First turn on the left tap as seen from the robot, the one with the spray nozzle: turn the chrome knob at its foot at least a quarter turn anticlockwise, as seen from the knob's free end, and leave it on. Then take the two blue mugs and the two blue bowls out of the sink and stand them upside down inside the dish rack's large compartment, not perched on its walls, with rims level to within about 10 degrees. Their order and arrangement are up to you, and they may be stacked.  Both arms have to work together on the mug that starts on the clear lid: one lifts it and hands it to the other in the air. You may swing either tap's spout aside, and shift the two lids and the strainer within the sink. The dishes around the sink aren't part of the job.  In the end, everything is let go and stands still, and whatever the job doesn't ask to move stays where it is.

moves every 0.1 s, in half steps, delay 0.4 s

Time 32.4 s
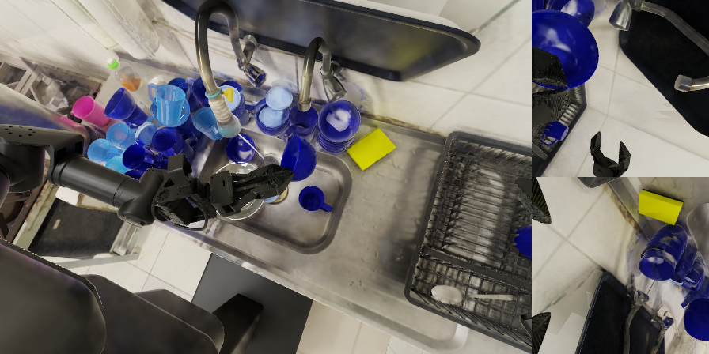C572 R576609280462525589446416500095e552588167 L494622285597499524521461410003e354601291

R408436506519490522500 L551390476502512464498
R406438505518490520500 L551392481502512464498
R402440502518488520500 L551392481502510464498
R421454500513490517500 L542412486500508473498
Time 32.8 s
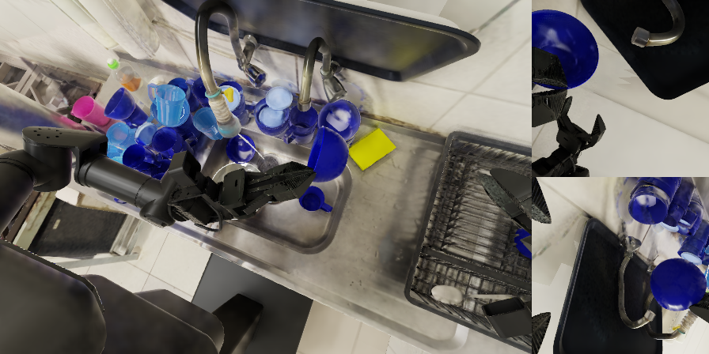C572 R559596283452507588458410485095e548592165 L503604280596476516506459409003e363605292

R440468501510494512500 L531432491501506481498
R469486501504496507500 L515464500501502489498
R489498499e498498494 L502484501
L499496502
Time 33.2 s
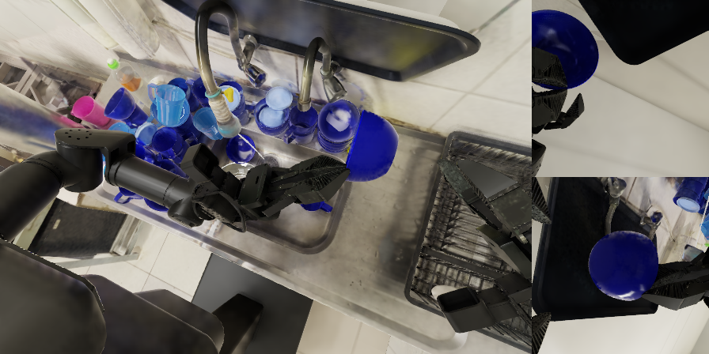C572 R539580284445486583475409468095e542599164 L515581274587451507486461409003e380610292

L499496502
L499496502
L499496502
L498496501
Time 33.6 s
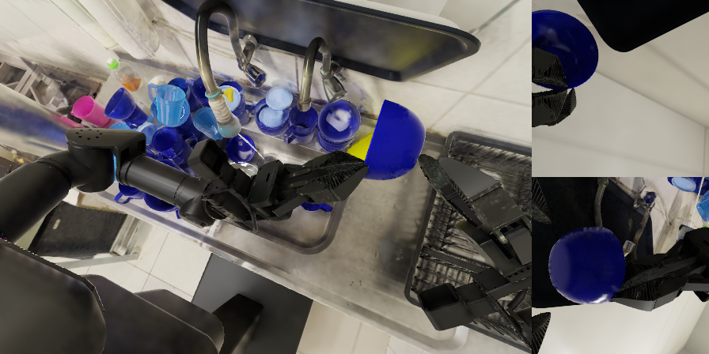C572 R533577284444481581480409465095e540601163 L518575273584446505481462409003e386610292

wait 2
R492494502500502494500 L505492496
R485490505500502487500 L513486494
R482484503502500491500 L517480493
R485484505 L515478494
R487486504 L513482496
R487490504 L512486497
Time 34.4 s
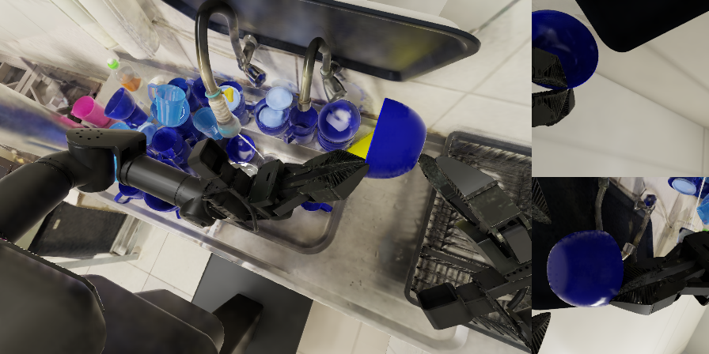C572 R532577284444483581477409465095e541600163 L518574273584446506482462409003e386610292

R492496502499500498479 L506494498
R496500499500500500479
R498500499500500500482
R498502501499500498487
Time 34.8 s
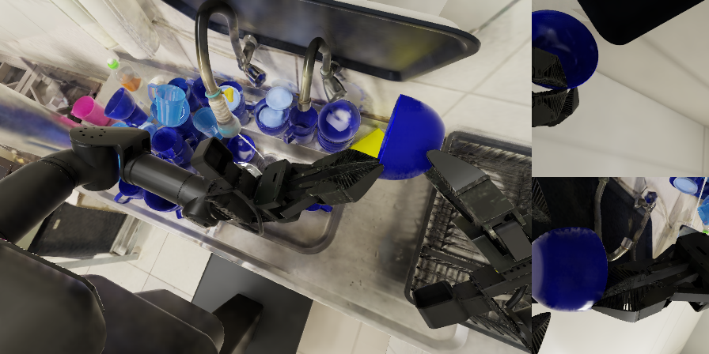C572 R530574285444484581475410465095e541600162 L521571272584445506481462409003e389610293

R498502501499500498487
R498502501499500498487
R498500501 L501498498500500500530
R498502501 L501500498500500500530
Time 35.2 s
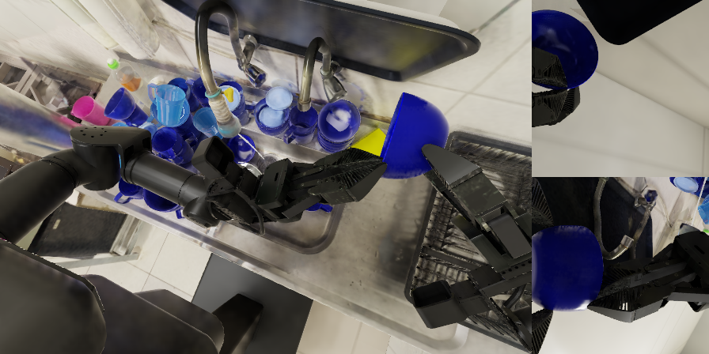C572 R529574285444484581475410465088e541600162 L522570272584446506482462409003e390610293

L500500500500500500525
L501500502500500500510
hold
hold
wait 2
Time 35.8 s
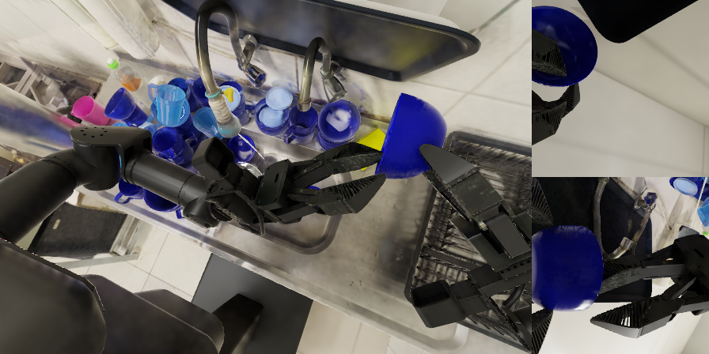C572 R529574286444485582474410465088e541600162 L522570272584445506481462409030e390610293

R505490496 L493496504
R513484494 L487490506
R521480494 L481484508
R523480493 L479482508
R525478493 L478480511
R527478492 L476478511
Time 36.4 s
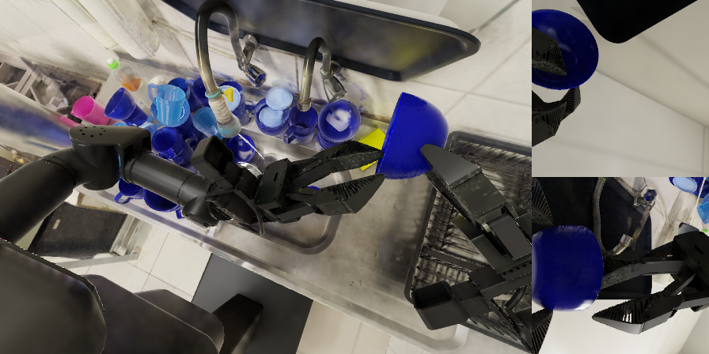C572 R529573285444484581475410465088e541599162 L521570272584445506481462409032e390609293

R518486497 L485486506
R508498500 L494494502
hold
hold
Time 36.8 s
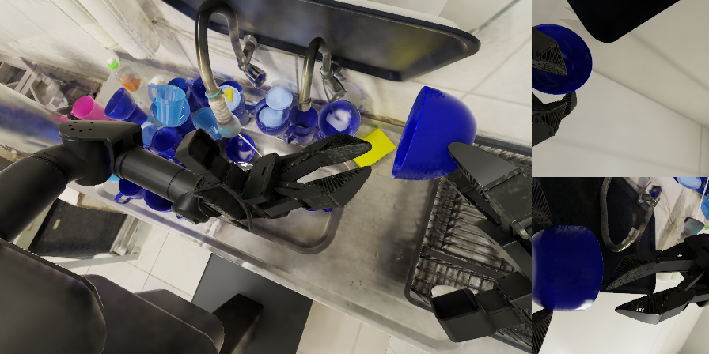C572 R533568283444484581475410465088e544596162 L517566274584445505481462409032e386607295

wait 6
R510516512495504497490e503500503
R533566542483512491490e508500514
R566630576467524481490e517498528
R600686591454532470490e524496539
R632724580443538461490e528492546
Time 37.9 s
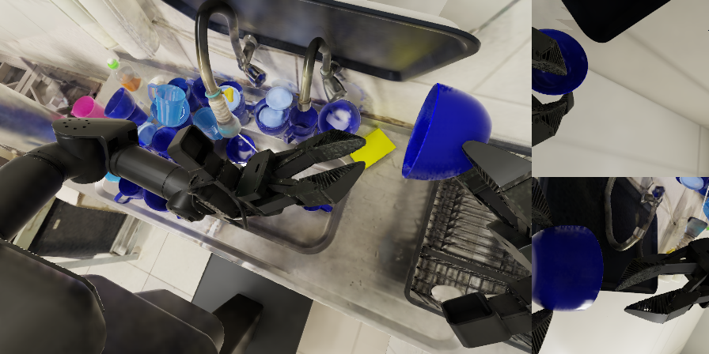C572 R535568283444485582474410466088e545594162 L516565274584445506481462409032e384606296

R664742554434542453490e531486549
R687734513432544445490e531482549
R703702474434542440490e528480544
R701656441441538440490e524480539
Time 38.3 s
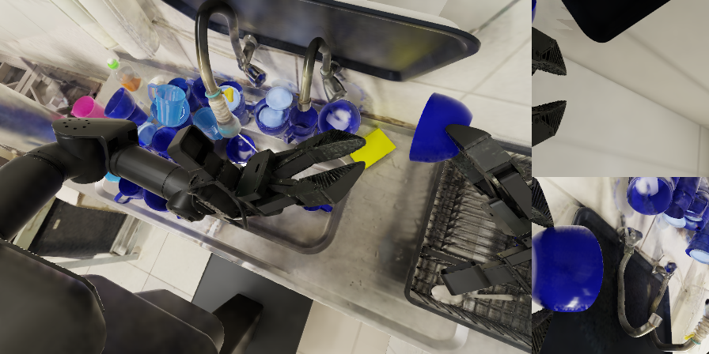C572 R553600298462519591454411499088e548594167 L516565274584445506481462409032e384606296

R683604427449532446490e520480532
R645558434462526457490e516482525
R588522459479514473490e510488514
R533504486493504490490e504494505
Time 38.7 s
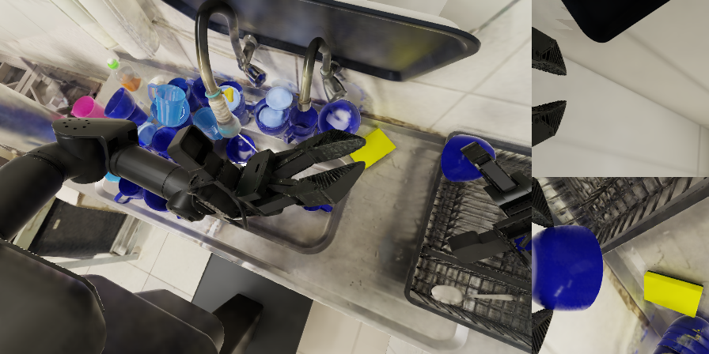C572 R593647296509567574433449554088e553591176 L516565274584445506481462409032e384606296

R508498500
R501496502
R501498502
hold
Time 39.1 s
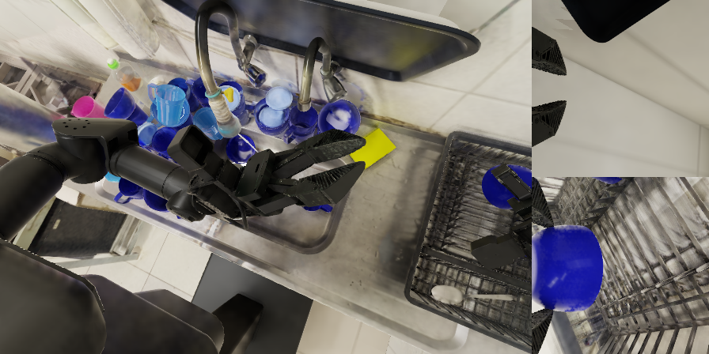C572 R618659285537576553434482573088e556588180 L516565274584445506481462409032e384606296

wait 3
L506510505499498504500e498498501
L520540517498494515500e496498501
L534582532496490530500e492498502
L543628548494486543500e488498501
L539666561493480554500e486496502
L525702570492476565500e484496503
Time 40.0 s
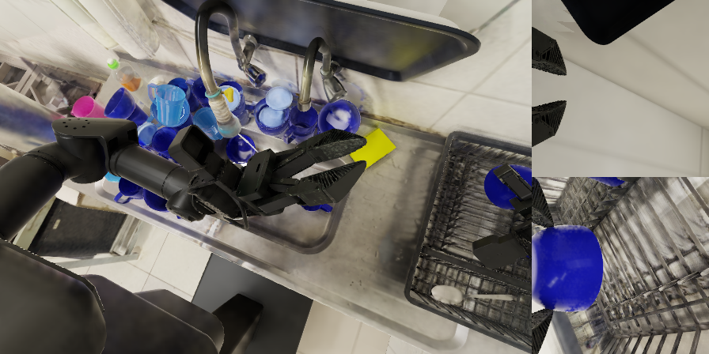C572 R619658285538576553434483573088e556588180 L517567275585448507484461409032e384606296

L501728573494476573500e480496504
L466744577496474578500e478494502
L429750577499474582500e478494502
L393740569502476583500e478494502
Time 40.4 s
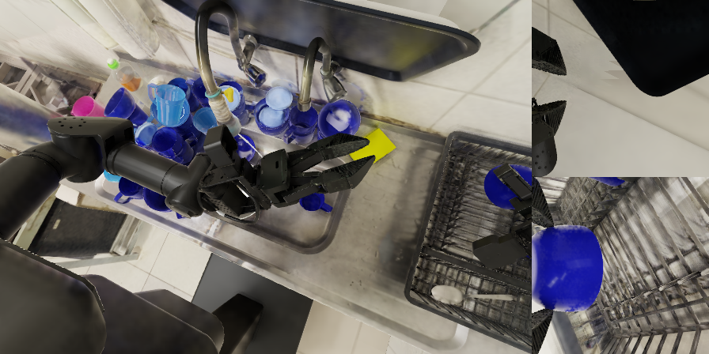C572 R618658285538576553434483573088e556588180 L524595286596480520509456411032e382605296

L362722564504478584500e478494502
L341692553505480580500e480494502
L328660545506484576500e480494502
L325628537508488571500e480494502
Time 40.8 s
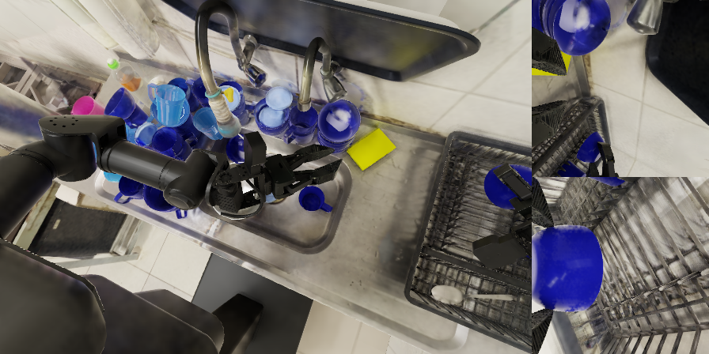C572 R618658285538576553434483573088e556588180 L515645301586535538548471417032e377604297

L336594532508492562500e484494501
L354568522508496554500e485494500
L380546519507498544500e487496500
L414530511503500532500e492498500
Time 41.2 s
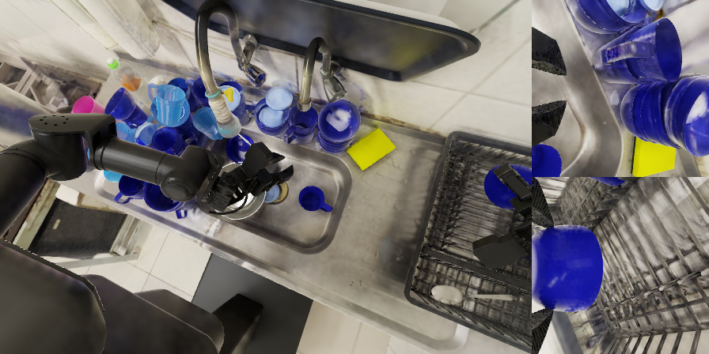C572 R618658285538576553434483573088e556588180 L482683311548572549565508424032e373603297

L449516505501500518500e496498499
L480506502500498506500e498500499
L494504500
L498504499
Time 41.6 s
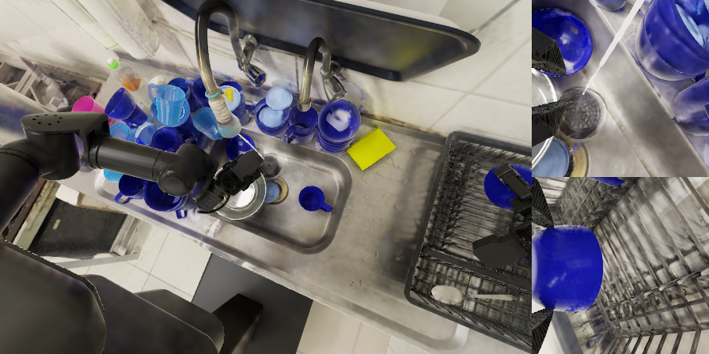C572 R618658285538576553434483573088e556588180 L454695316519582555559535427032e370602297

L497504497
L497504497
L497504497
hold
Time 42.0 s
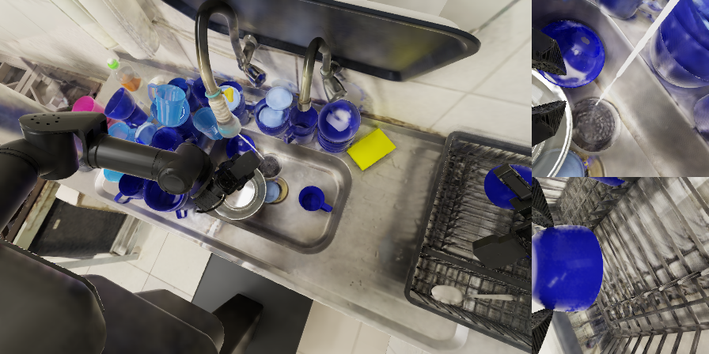C572 R619658285538576553434483573088e556588180 L450696317514582555557539428032e370602297

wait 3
R501508504498500499490 L499506502
R502516508494500495490 L498512507501502502500
R501522510493500496490 L498514509503502503500
R499522511493500498490 L502514506
R501520510493500496490 L504514505
R498522507493500496490 L504514507501500502500
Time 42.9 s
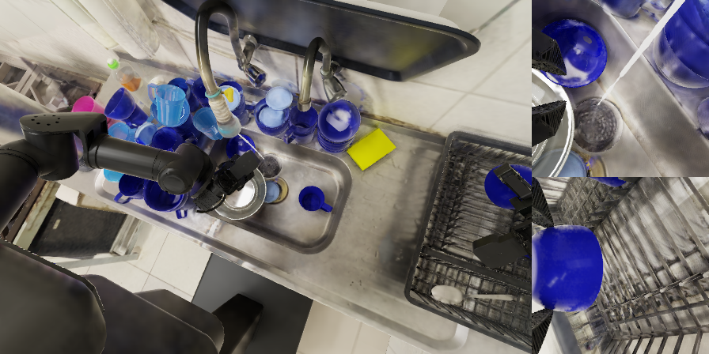C572 R619659285539576552433484573088e556588181 L449698317513582555557539428032e370602297

R495524506493500498490 L504512507503502503500
R497524503493500496490 L506514507
R497524503493500496490 L504514507501502502500
R494526502493500496490 L504514507501500504500
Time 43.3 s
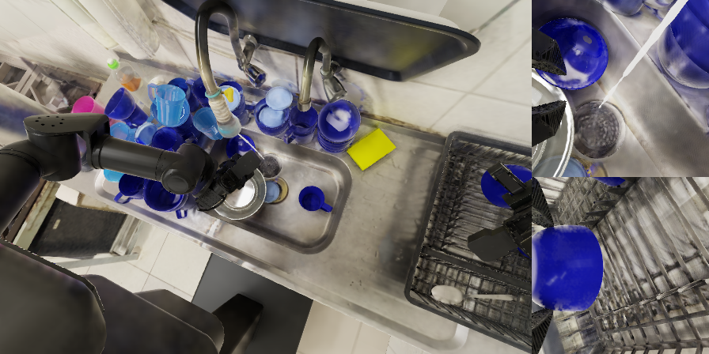C572 R620663287541578548433490574088e556591185 L449700319512582556557541428032e371603297

R494524502 L506512507
R494524502 L506514507
R496520501 L504512505
R496518501 L503508503
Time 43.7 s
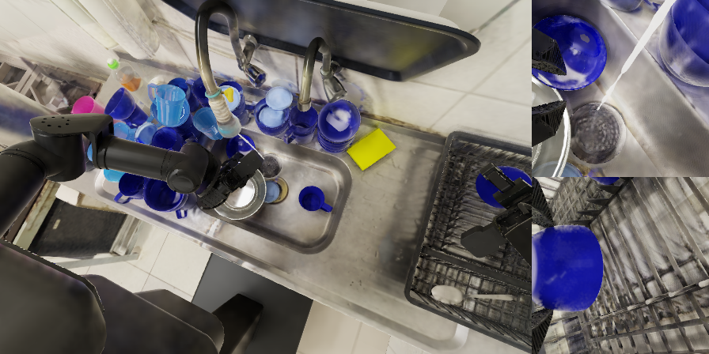C572 R620667287544578544433496574088e555592188 L449703321511582557556542429032e373603297

R496510501501500502514 L504506501499502498469
R496504501501500502508 L503504497500502500469
R498502501500500500506 L501502498500502500477
L502500499500500500495
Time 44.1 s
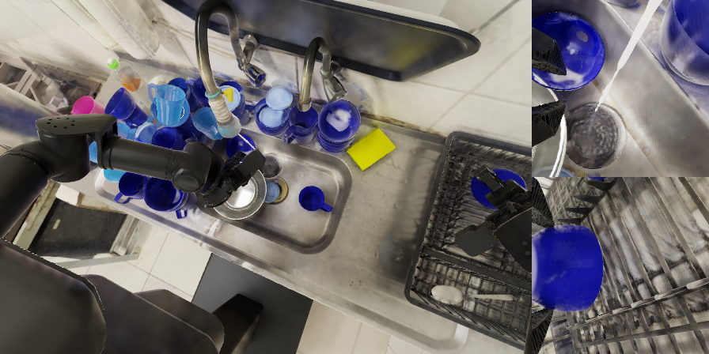C572 R620672287545579542433498574088e554594190 L449705323510581557555543429032e375604297

hold
hold
hold
hold
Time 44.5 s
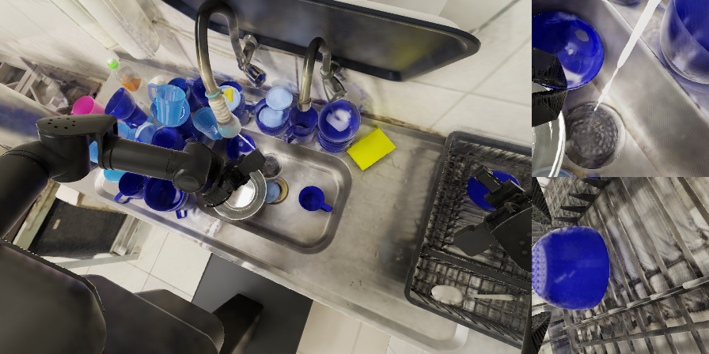C572 R619673287544579542433498574094e554595190 L449706323510581557555543429002e375604297

R500490500 L501486498
R500478500 L501472498
R502456501 L512446484
R506440500 L521426471
R479434500509492510500 L541416463499508482499
R449434498519484522500 L550414464497514468499
R438442489519480523500 L546414466496514464499
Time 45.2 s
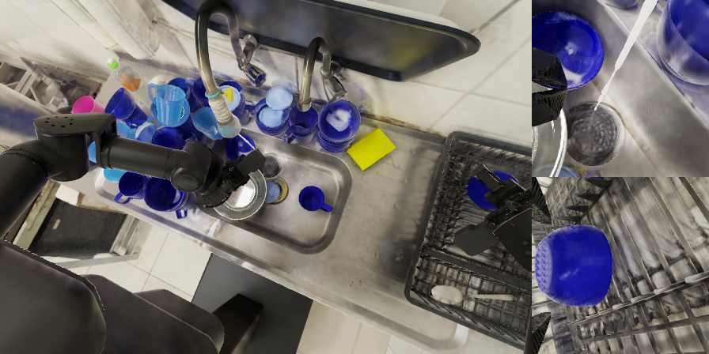C572 R619670287544579542433498574094e555593189 L450702321510582557555543429002e374603297

R437446485518482524500 L552412464496514464499
R435448486518482524500 L550412464496514464499
R436448488518480524500 L550412464497514461499
R435450486518480524500 L549412467496514464499
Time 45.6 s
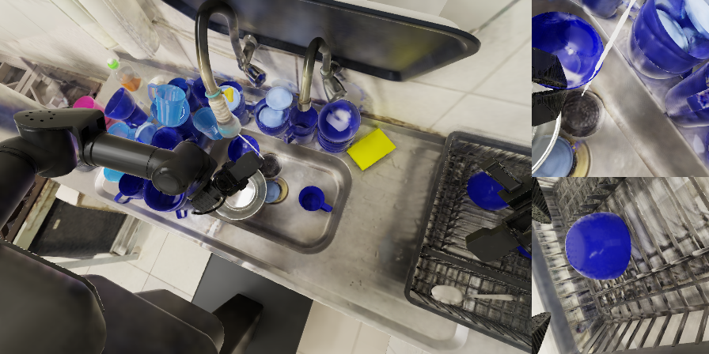C572 R611657289532578553429483568094e557587183 L457687313525580554556534424002e368599299

R436446488518482524500 L546414464494514464499
R433444491518482526500 L549410467496514464499
R432444495521482527500 L546412466496512464499
R434444495520482525500 L546412466496514464499
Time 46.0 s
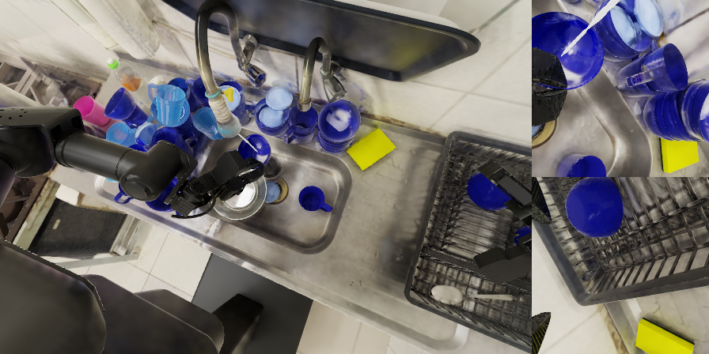C572 R597645288509573567425460553094e557581173 L468670305550572547554516418002e359595298

R434444495520482525500 L546414466496514464499
R434440496521482527500 L547412467496512464499
R434440496521482527500 L546412466496514464499
R436440496520482525500 L547410467496514464499
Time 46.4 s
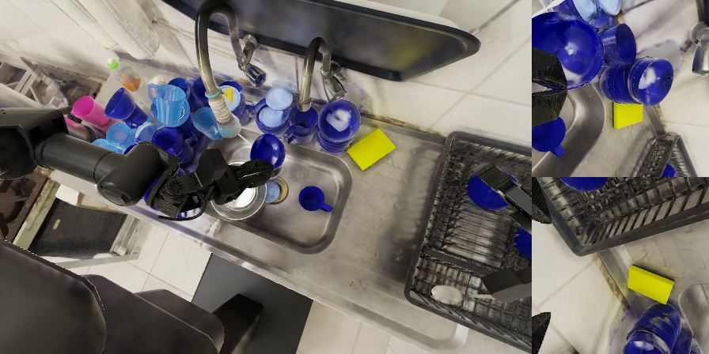C572 R583633287486562577429440536094e556581169 L479652297572558538547499412002e352593297

R434440495520482525500 L545412470496514464499
R434438496520482525500 L549410467496514464499
R432436497522482527500 L547412469494514464499
R430438498522482527500 L549408469494514464499
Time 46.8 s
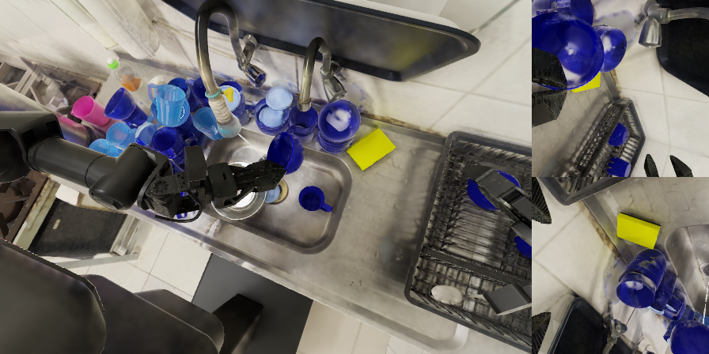C572 R570622286467548581437425519094e554582167 L488636291587540529537486408002e350592295

R430440496521480527500 L548408471496514464499
R430438496520480525500 L550408471496514464499
R430438496520480525500 L548410473496512464499
R428438496521480527500 L550406471496514464499
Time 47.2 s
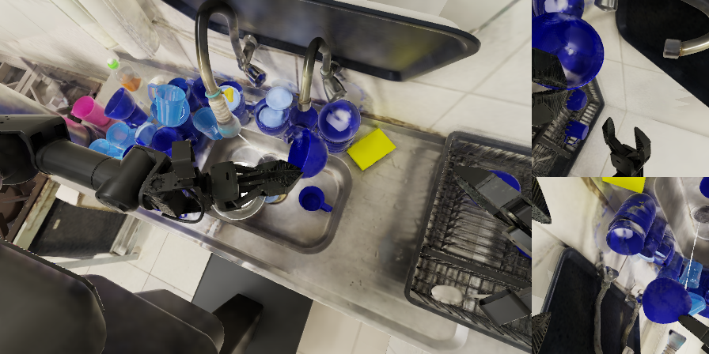C572 R556609285449528582451413499094e554584167 L498618284597517518522474406002e352595295

R428438496521480527500e498510507 L548408471496514464499
R443450496517484522500e499506504 L538426480495510470499
R457466496510488514500 L529446485498508478499
R479482498506494507500 L515472494499504490499
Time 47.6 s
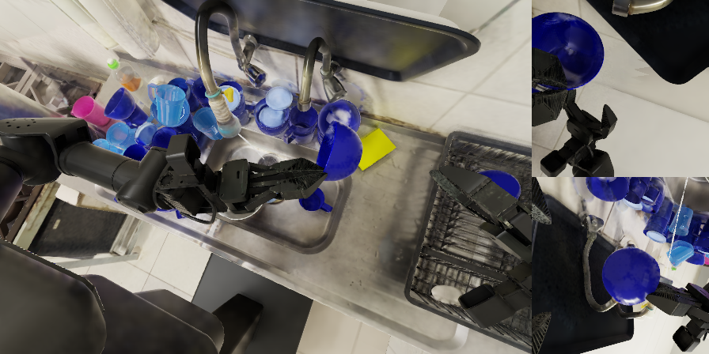C572 R541595284434502575472407478094e552588169 L509596277599489507503466406002e361601295

R494492500 L504488499
hold
L500496500
hold
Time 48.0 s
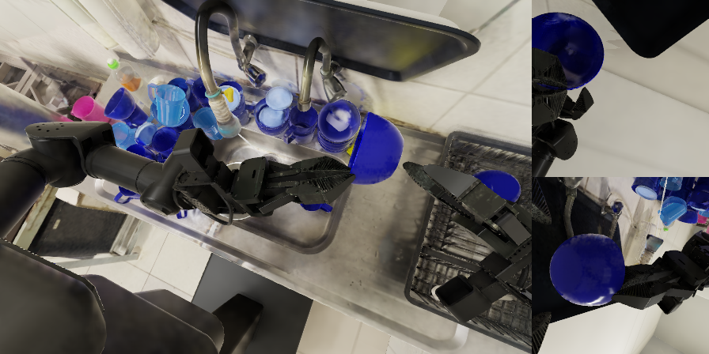C572 R530587283428485567488407466094e552589170 L516583273596471500489464407002e371606295

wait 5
R492492500499500498500 L506492498
R484482503501500496500 L513486496
R482484503 L517482493
R482488503 L517486493
R486492502 L513490496
R488492501 L512494499
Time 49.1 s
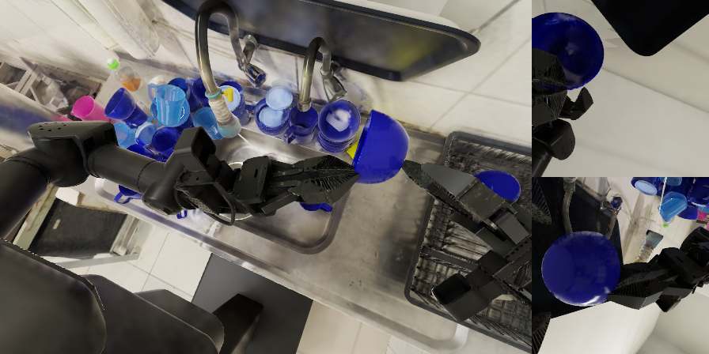C572 R529585284427484567488407465094e552590170 L517582273596471500489464407002e373606295

R494498502499500498480 L506498500
R498500501499498498480
R500502500499500498483
R500504500498500499487
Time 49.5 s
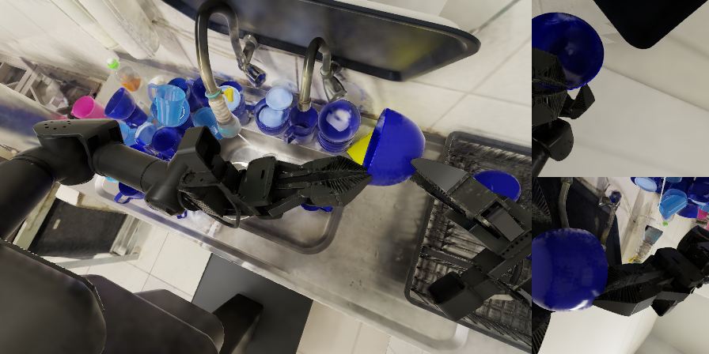C572 R526582284427485567487407465094e552589169 L520579271595470500489464407002e376606296

R500504500498500501487
R500504500500500500487
L500502500500500500531
L500500500500500500531
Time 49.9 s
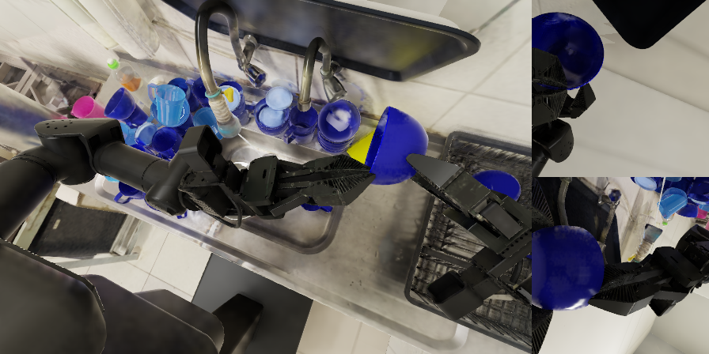C572 R525581285427485566487407465088e552589170 L520578271595470501489464407002e377606296

L500500500500500500526
L500500500500500500511
hold
hold
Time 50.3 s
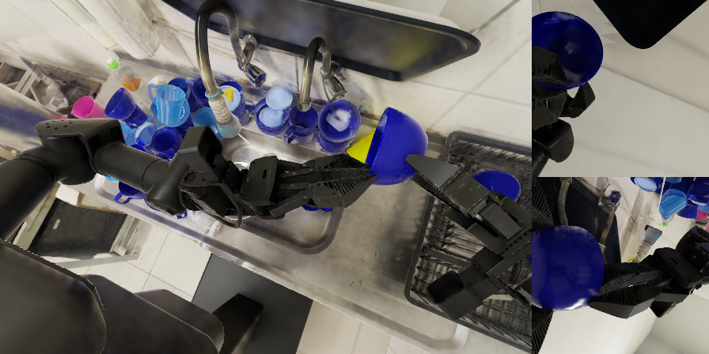C572 R525582285427485567487407465088e552589170 L520579271596470500489464407006e377606296

hold
hold
R507494496 L494496502500500500540
R513488494 L487490506500500500540
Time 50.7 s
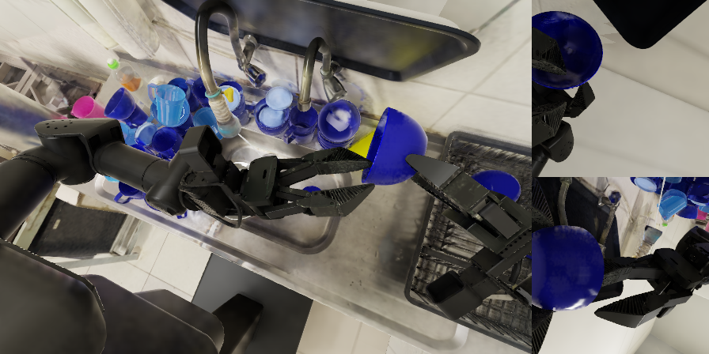C572 R525582285427485567487407465088e552589170 L520579271596470500489464407032e377606296

R522484496 L481486508500500500540
R524484495 L478484509502500499536
R526480495 L478482509502500499524
R527478492 L476482511500500500515
R518486497 L485488506500500500506
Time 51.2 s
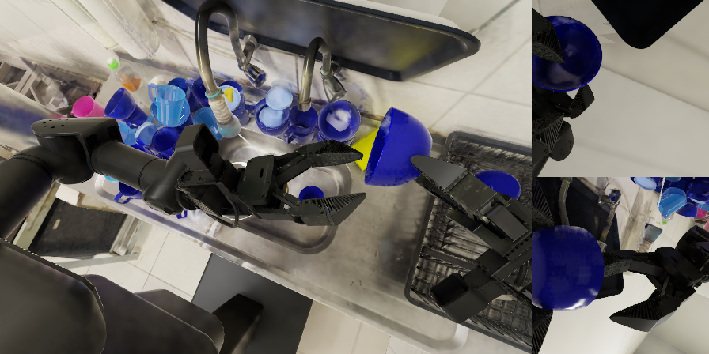C572 R527581284427485566487407465088e553588170 L519578272595470500489464407065e375605296

R508494500e506486498 L495496504
R504498501
hold
hold
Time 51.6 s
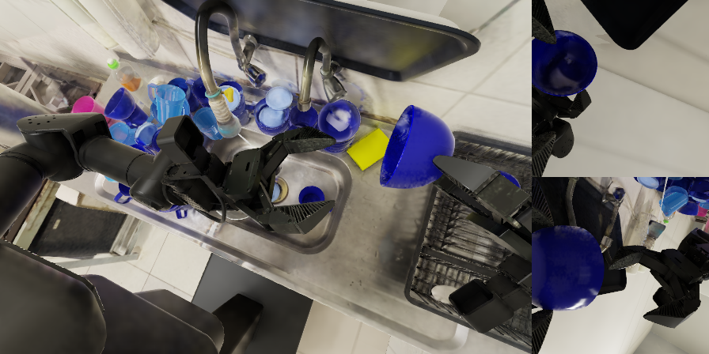C572 R531578282427485566487407465088e554585170 L515574273595470500489465407095e371603297

hold
hold
hold
hold
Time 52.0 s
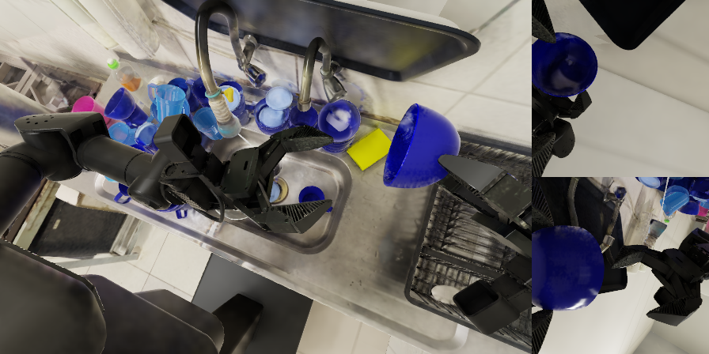C572 R531577282427485566487407465088e555584170 L514574273595470500489465407096e371602297

hold
R508524506494504493490e502496499
R530592523478512475490e504492501
R569676530457522452490e507486504
R617736515441530434490e511482507
R668760484433534422490e511480507
R709748438429534417490e511478509
R731706400432534418490e511478507
R724644384441530426490e508480506
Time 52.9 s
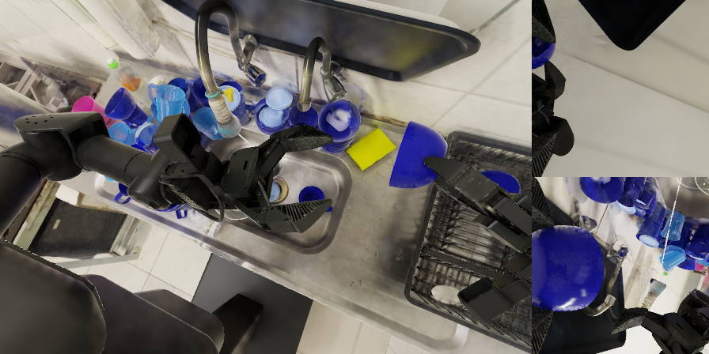C572 R542604287436519574460409489088e556582170 L514574273595470500489465407096e371602297

R682590388451522441490e508484506
R610544426469512465490e506490505
R540514474488504487490e503496503
R507502496
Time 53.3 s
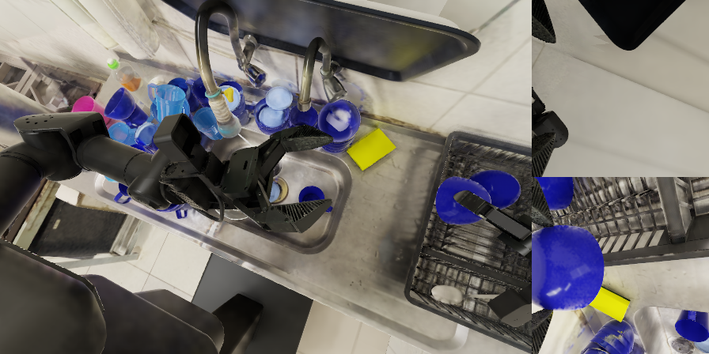C572 R587651272486579559420456541088e558578171 L514574273595470500489465407096e371602297

hold
hold
hold
L508522500500500506500e504502501
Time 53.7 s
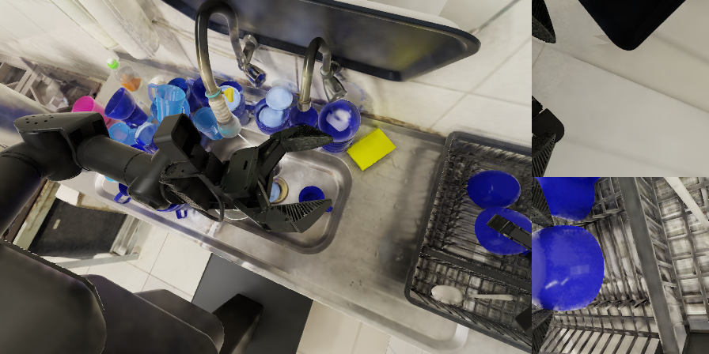C572 R607660260509590544417482553088e558576172 L514574273595470500489465407096e371602297

L530580504499498523500e513502502
L554658507500496544500e529502506
L559728503503498560500e542500508
L543778504505498574500e550498508
L511808507510498585500e557496508
L470804513517498587500e559494508
